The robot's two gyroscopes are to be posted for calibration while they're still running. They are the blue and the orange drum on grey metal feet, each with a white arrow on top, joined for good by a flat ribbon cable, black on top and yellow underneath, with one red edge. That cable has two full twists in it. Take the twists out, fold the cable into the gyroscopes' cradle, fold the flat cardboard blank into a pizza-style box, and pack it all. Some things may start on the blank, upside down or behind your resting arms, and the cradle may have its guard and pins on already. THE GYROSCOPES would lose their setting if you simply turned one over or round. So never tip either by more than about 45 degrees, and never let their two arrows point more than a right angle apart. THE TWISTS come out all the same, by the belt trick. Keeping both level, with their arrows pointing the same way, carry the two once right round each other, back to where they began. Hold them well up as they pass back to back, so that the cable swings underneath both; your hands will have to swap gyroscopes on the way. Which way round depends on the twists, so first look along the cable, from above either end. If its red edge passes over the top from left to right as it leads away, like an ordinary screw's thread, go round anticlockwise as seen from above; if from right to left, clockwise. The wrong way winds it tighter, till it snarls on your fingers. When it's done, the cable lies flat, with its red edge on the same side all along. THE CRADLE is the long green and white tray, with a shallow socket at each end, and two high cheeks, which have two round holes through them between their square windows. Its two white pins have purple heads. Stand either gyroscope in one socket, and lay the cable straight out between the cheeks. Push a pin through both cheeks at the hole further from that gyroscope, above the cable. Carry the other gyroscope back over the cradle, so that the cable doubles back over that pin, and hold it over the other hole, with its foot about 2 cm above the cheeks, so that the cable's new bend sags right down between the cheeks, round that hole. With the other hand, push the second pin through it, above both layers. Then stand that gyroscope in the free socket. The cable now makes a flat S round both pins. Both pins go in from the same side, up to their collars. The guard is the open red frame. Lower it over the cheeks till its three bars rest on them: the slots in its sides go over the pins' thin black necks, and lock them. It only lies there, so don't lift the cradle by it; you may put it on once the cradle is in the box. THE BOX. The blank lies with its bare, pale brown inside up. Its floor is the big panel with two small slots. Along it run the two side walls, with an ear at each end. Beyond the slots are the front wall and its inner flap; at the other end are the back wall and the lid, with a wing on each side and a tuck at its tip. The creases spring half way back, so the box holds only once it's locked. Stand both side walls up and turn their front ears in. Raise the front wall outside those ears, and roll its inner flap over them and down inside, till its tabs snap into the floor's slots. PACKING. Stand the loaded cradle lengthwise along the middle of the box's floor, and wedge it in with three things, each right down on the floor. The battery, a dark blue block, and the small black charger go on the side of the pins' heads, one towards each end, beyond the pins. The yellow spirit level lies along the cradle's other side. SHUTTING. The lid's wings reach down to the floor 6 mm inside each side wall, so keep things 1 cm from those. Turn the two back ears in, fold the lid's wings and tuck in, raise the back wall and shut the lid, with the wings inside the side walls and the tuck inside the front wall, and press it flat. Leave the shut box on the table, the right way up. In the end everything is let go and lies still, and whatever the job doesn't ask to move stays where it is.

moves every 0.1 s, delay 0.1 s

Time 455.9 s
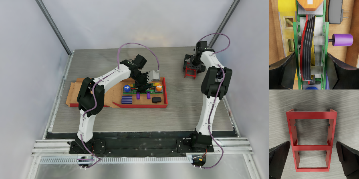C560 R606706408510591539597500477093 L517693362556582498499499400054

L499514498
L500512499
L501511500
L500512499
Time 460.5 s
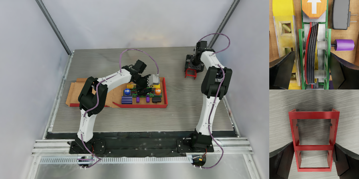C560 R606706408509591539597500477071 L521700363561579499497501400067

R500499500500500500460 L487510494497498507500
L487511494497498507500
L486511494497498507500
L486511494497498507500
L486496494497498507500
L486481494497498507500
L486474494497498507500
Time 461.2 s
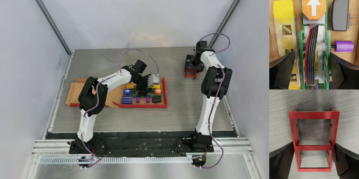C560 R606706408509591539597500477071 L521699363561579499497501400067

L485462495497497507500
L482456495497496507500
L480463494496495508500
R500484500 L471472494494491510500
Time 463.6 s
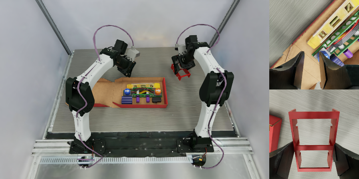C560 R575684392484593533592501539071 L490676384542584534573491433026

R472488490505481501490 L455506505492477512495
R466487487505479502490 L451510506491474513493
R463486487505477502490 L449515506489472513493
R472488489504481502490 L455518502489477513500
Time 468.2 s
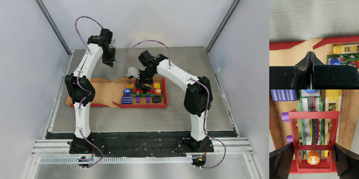C560 R514687363460591502504500600071 L463674398510591541599492493000

R498503498 L481512492494495509500
R498500499 L483512492494496508500
R498499499 L484512492494496507500
R498500499 L485512493494496507500
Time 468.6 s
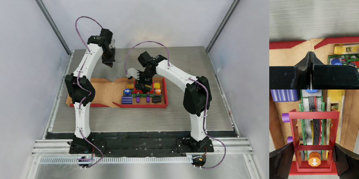C560 R514688362460592501504500600071 L463674398508591541600494494000

L485512493494496507500
L485511493494496507500
R499500499 L485510493495496507500
L485509494495496507500
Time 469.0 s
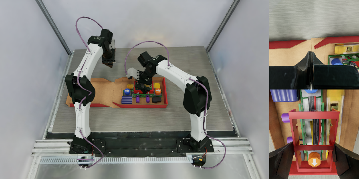C560 R514688362460592501504500600071 L462675397507592539600494495000

R499500499 L485508494496496507500
R499500498 L486508494496496506500
L486508494496496506500
L486508494496496506500
L486508494496496506500
R499499500 L486508494496497506500
R499499500 L487508494496497506500
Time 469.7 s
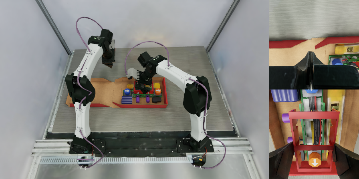C560 R514688362460591501504501600071 L461675397506592540600496496000

L490508494496498505500
L492507495496498504500
L493507495496499503500
L494507495496499503500
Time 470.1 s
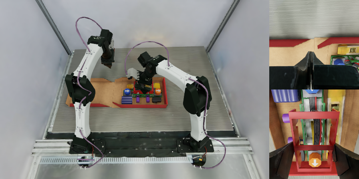C560 R514688362459591501504501600071 L460675397503592539600498497000

L495507496497499503500
L495506497497499502500
L495506497497499502500
R499503500 L495506497497499502500
R498507500500499499490 L495506497497499502500
R498510500 L495506498497499502500
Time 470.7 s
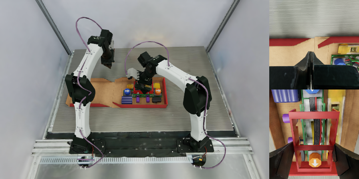C560 R514688362459591501504501600071 L460675396503592538600498497000

R498513499 L495506498497499502500
R499513499500498499490 L496505498498499502500
R499512499 L496502499
R499512500500498498490 L497500499
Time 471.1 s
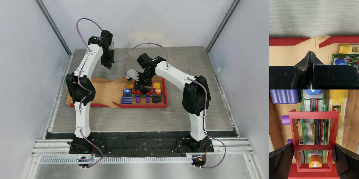C560 R513691362460592500503502600071 L459677396502593536600498497000

R499511500 L497499499
R499509499 L497499499
R500506500 L497499499
R501503500 L497499499
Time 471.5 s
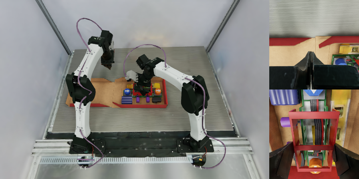C560 R512693362460592499503503600071 L459677396502593536600498497000

R502503500 L497499499
R502503500 L497499499
R502503500 L498500499
R502503500
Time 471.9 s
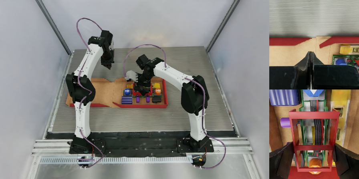C560 R512693362460592499503502600071 L459677396501593537600499498000

R502503500
R502503500
R502503500
R502503500
R502502500
R502502500
R502501501
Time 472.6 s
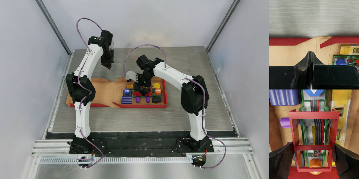C560 R512694361460592499503503600071 L459677396501593537600500498000

R502501501
R502500501
hold
hold
R502500501
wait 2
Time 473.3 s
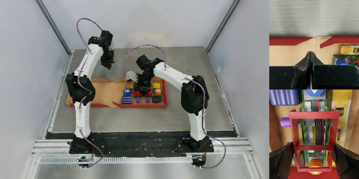C560 R512694361460592499502503600071 L459677396501593536600500498000

hold
hold
hold
hold
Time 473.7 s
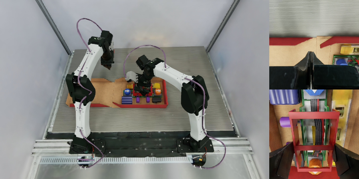C560 R513694362461592499502502600071 L459677396501593536600500498000

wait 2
R500502500
R500505500
R499506500
R499507501
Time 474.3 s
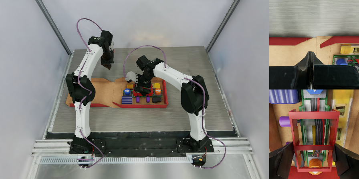C560 R513695361462592499502502600071 L459677396501593536600500498000

R498507502
R498507502
R498508502
R498509502
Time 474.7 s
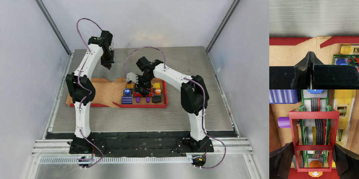C560 R513697361461592499502502600071 L459677396501593536600500498000

R499509501
R499510501
R499510501
R498509501
